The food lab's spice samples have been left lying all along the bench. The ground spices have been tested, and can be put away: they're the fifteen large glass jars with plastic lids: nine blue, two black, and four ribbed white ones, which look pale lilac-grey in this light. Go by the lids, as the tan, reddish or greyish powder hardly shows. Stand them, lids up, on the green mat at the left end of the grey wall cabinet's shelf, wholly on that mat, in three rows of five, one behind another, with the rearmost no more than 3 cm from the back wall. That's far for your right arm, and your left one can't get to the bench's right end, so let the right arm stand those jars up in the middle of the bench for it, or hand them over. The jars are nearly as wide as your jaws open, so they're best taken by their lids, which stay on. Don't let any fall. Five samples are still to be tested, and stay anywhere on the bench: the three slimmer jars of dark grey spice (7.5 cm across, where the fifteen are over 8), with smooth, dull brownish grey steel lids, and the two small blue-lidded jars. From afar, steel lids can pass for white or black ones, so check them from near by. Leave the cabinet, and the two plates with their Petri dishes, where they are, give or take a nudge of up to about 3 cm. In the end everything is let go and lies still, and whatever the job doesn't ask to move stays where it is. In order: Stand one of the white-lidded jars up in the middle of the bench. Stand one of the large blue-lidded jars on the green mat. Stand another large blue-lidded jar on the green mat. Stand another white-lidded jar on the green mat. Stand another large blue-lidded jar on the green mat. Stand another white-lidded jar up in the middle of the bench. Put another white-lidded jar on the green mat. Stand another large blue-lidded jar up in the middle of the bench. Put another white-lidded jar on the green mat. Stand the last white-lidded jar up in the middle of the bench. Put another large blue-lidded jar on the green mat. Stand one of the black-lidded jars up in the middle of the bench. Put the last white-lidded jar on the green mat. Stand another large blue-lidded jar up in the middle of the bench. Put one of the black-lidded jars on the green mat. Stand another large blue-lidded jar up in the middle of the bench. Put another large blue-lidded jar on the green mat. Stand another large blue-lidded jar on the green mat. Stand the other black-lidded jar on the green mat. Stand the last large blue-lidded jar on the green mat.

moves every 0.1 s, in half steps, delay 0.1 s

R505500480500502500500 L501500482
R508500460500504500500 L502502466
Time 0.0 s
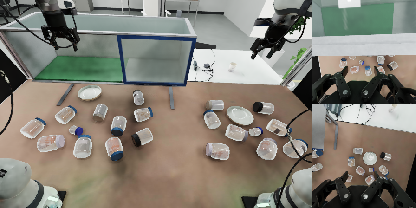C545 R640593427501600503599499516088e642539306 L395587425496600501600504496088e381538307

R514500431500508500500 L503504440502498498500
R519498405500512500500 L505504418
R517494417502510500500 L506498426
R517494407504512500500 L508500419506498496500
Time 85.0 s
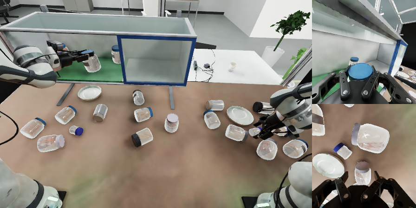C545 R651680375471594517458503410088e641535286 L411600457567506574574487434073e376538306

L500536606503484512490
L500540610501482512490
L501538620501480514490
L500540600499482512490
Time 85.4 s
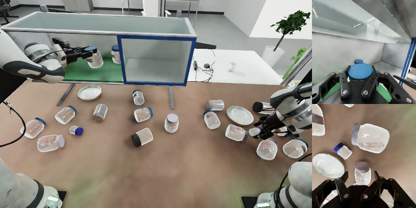C545 R651680375471594517458503410088e641535286 L411601469564505576577492436073e382540316

L502546604495480514490
L500550608495478514490
L501548618493476514490
L500546600493480512490e538546574
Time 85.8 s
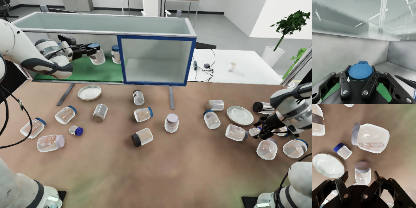C545 R651680375471594517458503410088e641535286 L412602481560508580580497440073e388544324

L500552602493480510490e536552578
L493554599492482506490
L485552597492482504490
L481554591492482502490
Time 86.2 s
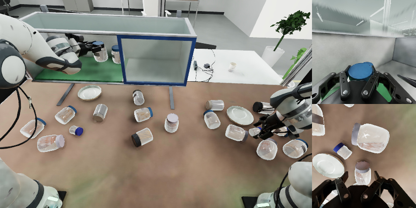C545 R651680375471594517458503410088e641535286 L415603491557511582582501443073e392549331

L482552577492482500490
L484552567492484500490
L483552559492486498490
L483548553492486498490
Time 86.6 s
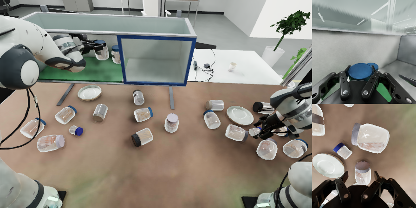C545 R651680375471594517458503410088e641535286 L415605499555512583583502444073e394554337

L481548549492486498490
L481548547492486498490
L480548545492486498490
L480550545492488498490
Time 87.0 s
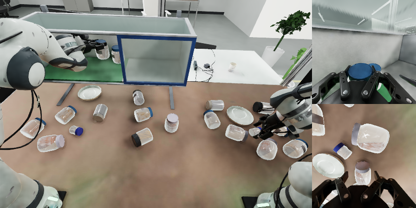C545 R651680375471594517458503410088e641535286 L415605502554512583583503445073e395556340

L480550541492488498490
L480550535492488496490
L480548529492488496490
L481546525492488496490
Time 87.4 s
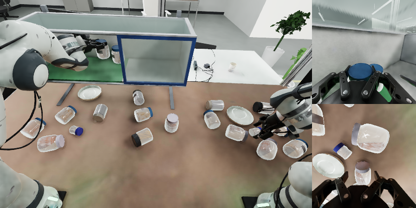C545 R651680375471594517458503410088e641535286 L415606504554512583584503445073e396558341

L481544523492488498490
L481544523492488498490
L483538521494490498490
L489528515496494498490
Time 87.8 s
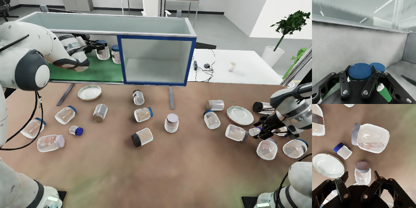C545 R651680375471594517458503410088e641535286 L414610506551514585586501448073e396559343

L495514510
L496502504
L500492498
L500490496
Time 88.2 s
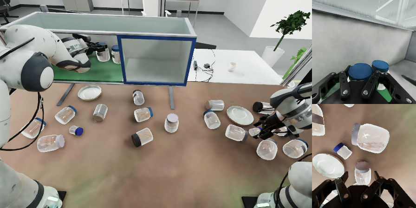C545 R651680375471594517458503410088e641535286 L413612508550515585586500449073e396561345

L500494494
L500496492
L500498492
L500498492
L500498492
L500498492
L500498492
L500498492
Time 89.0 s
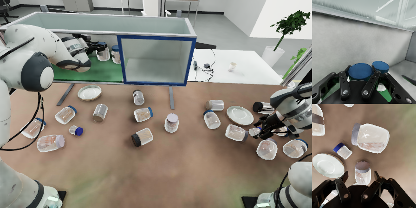C545 R651680375471594517458503410088e641535286 L413611508550514585586500449073e396561345

L500500492
L502502494
L502502496
L504502496
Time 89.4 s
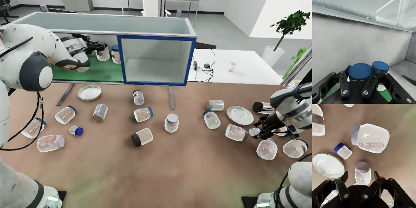C545 R651680375471594517458503410088e641535286 L412611507550515586586499450073e396561344

L506502498
L504500500
L504500500
hold
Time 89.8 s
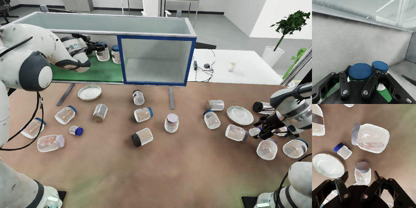C545 R651680375471594517458503410088e641535286 L413611507550515585586499449073e396561344

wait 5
L501502512
L499506522502500500490
L500514528
L500520532
L500522532
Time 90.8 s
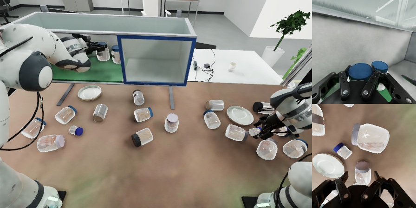C545 R651680375471594517458503410088e641535286 L413612507550515585586500449073e396561344

L500524532
L498526530
L498526528
L498520528
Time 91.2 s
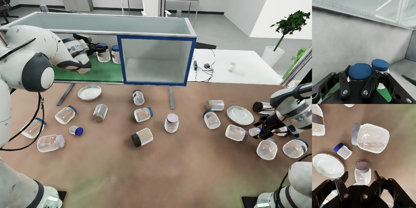C545 R651680375471594517458503410088e641535286 L414615508550516585586500449073e397562345

L497520526
L497520526
L495516526
L495512526
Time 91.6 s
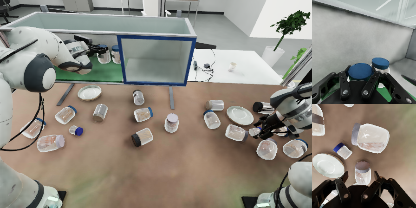C545 R651680375471594517458503410088e641535286 L414617508550516585586500449073e397563346

L495508526
L495506526506500496490
L495504526506500496490
L493506524
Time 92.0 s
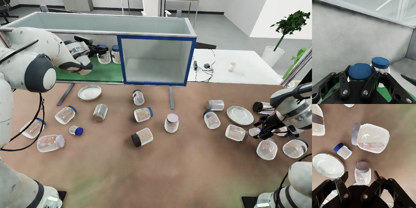C545 R651680375471594517458503410088e641535286 L414617508550515585586500449073e397564347

L493508522
L497506518
L501504512
L502504504
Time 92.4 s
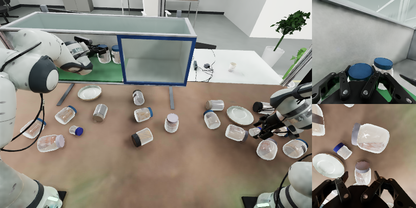C545 R651680375471594517458503410088e641535286 L413618511550513586586500449073e397566348

L502504498
L502504496
L500504494
L500504494
L500504494
L500504494
L500504494
L500504494
L500504494
L500504494
L500504494498498500515
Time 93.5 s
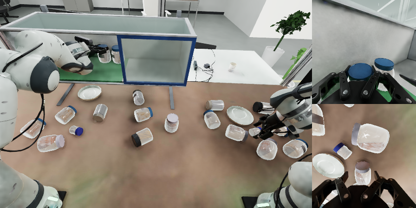C545 R651680375471594517458503410088e641535286 L413618512550512586586500449073e397566349

L500504494498498500515
L500504494498498500515
L500502496498500500506
L496496496
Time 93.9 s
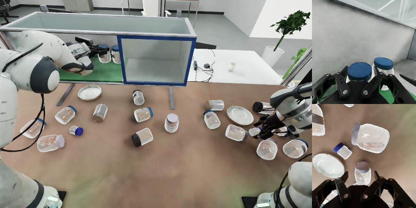C545 R651680375471594517458503410088e641535286 L414619511550513585586499449088e397566349

L494492498
L496492498
L496496500
hold
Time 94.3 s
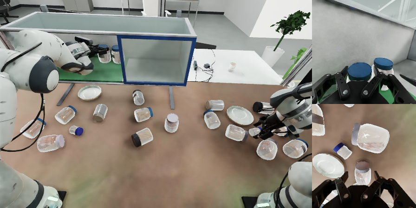C545 R651680375471594517458503410088e641535286 L413618511550513586586499450088e397566349

hold
L500504500
L496502492
L491500482
L480498463
L473492443
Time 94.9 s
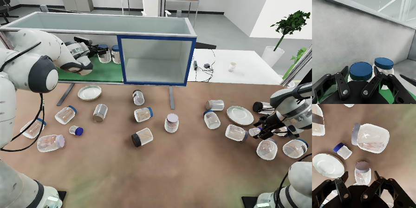C545 R651680375471594517458503410088e641535286 L411618510549513586587499451088e396564347

L466486424
L463482410
L476484423
L481492417498508506500
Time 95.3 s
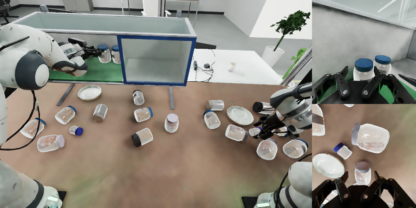C545 R651680375471594517458503410088e641535286 L404617501548514587588499452088e393558342

L485500413494512508500
L492500430494512508500
L492504424493514510500
L489510416489516515500
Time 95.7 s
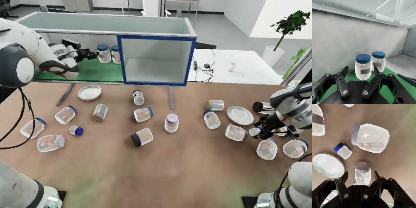C545 R651680375471594517458503410088e641535286 L400619490550521584586502448088e389550334

L489516410485516517500
L487520403483516517500
L487520401481516517500
L487524401479516517500
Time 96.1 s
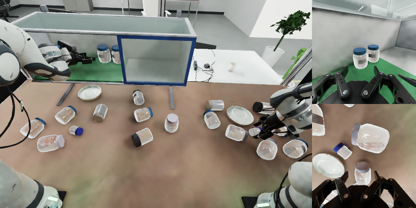C545 R651680375471594517458503410088e641535286 L397623478554531578581506442088e386546328

L492514426485510513500
L492514428485510513500
L492520424485510517500
L489526414481512519500
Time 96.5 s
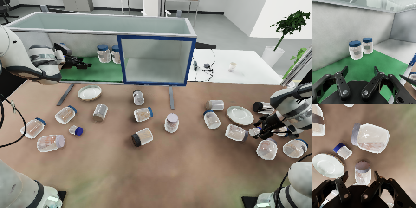C545 R651680375471594517458503410088e641535286 L395628467556542571576508436088e383542321

L490516434487508515500
L490514430487508515500
L488518427485510517500
L485524417483512519500
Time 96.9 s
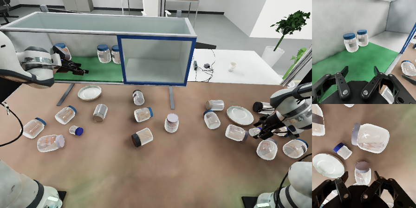C545 R651680375471594517458503410088e641535286 L392634454555555563571510430088e379540314

L490512436487508515500
L488512435489508515500
L488516431487508517500
L486524421485510521500
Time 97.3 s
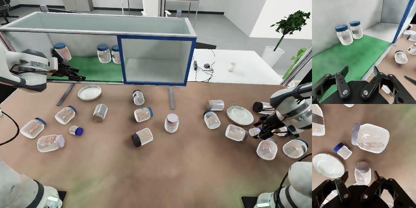C545 R651680375471594517458503410088e641535286 L390638445553563557566511426088e376538309

L489514439489506515500
L488514437489506515500
L486516433487506517500
L484524425485508521500
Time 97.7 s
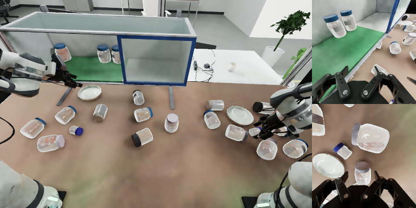C545 R651680375471594517458503410088e641535286 L388644434549572549561511421088e373537303

L489510447491504515500
L489510445491506515500
L485516439489506517500
L478524429485508521500
